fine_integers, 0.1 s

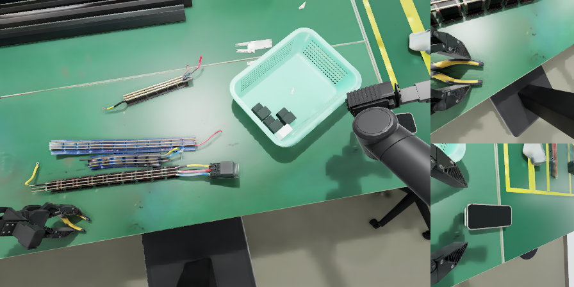R 353 -706 150, -5 -64 -77, -100 8 0, 101. L 209 322 24, -20 -37 -91, -87 49 -1, 53. Camera 234 -161 808, 20 -4 -98, -17 -99 0
35253,-70612,14956,17379,-18791,6284,10061,20854,32189,2430,13931,-23760,3137,5306

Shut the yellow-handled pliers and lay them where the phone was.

35242,-70605,14949,17393,-18799,6293,10022,20735,32660,1661,13927,-23709,3070,1141
